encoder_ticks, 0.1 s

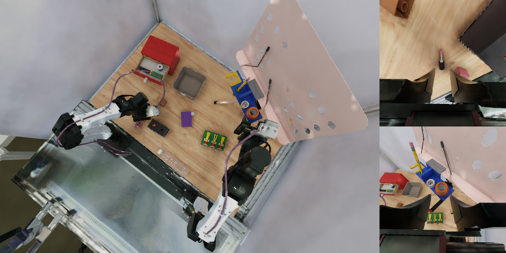R joints 7 83 107 -38 -10 -2, 410 -226 434, 93 28 -25, 29 -96 0, 53. L joints -15 71 37 -43 8 32, 190 251 33, 18 -19 -97, -74 -67 0, 39. Camera 170 -107 1087, 13 8 -99, 60 -80 1
2133,2994,3265,1618,1938,2024,53,1877,2858,2473,1558,2138,2414,39

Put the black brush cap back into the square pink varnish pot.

2133,2994,3265,1618,1938,2024,52,1871,2879,2461,1600,2134,2392,40
